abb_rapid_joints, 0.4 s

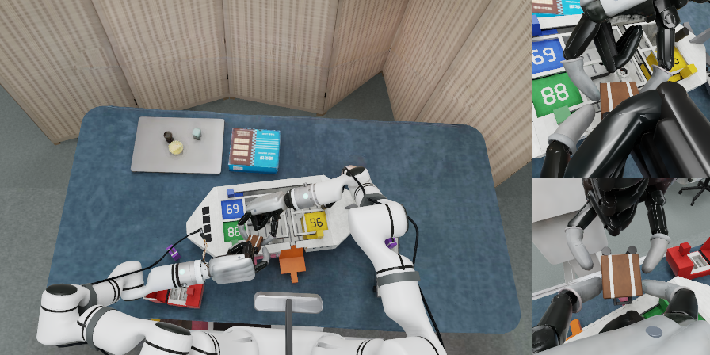R joints 98 -93 -35 -48 -103 73 98, 288 77 217, -87 22 -44, 31 94 -14, 37, tips 2 95 127, -7 128 147, -14 80 85, -30 80 74, -46 82 67. L joints -18 -78 -20 -90 159 67 49, 264 85 228, 63 -40 -67, -28 -92 28, 52, tips 10 88 132, 27 134 147, 22 86 74, 40 82 70, 57 84 61. Camera -16 50 1337, 40 0 -92, 3 -100 1
T_ROB_R: MoveAbsJ [98.0,-92.7,-35.4,-48.1,-103.3,72.9,98.1], vmax, fine, tool0;
T_ROB_R: g_MoveTo 37.5;
T_ROB_R: Set_thumb [2.4,94.6,126.6];
T_ROB_R: Set_index [-7.5,128.0,146.7];
T_ROB_R: Set_middle [-13.5,80.4,85.3];
T_ROB_R: Set_ring [-29.9,80.4,74.1];
T_ROB_R: Set_little [-46.5,82.0,66.7];
T_ROB_L: MoveAbsJ [-18.3,-78.1,-19.7,-90.4,158.6,67.5,48.7], vmax, fine, tool0;
T_ROB_L: g_MoveTo 52.4;
T_ROB_L: Set_thumb [9.8,88.4,131.5];
T_ROB_L: Set_index [26.9,134.3,147.2];
T_ROB_L: Set_middle [21.6,86.2,73.6];
T_ROB_L: Set_ring [40.3,81.8,69.6];
T_ROB_L: Set_little [56.8,83.6,61.4];

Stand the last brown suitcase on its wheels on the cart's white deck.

T_ROB_R: g_MoveTo 0.0;
T_ROB_L: MoveAbsJ [-15.0,-72.0,-19.4,-96.7,159.2,68.4,49.7], vmax, fine, tool0;
T_ROB_L: g_MoveTo 58.6;
T_ROB_L: Set_thumb [9.7,88.9,131.0];
T_ROB_L: Set_index [27.0,133.5,147.1];
T_ROB_L: Set_ring [40.4,81.7,69.7];
T_ROB_L: Set_little [56.8,83.6,61.5];
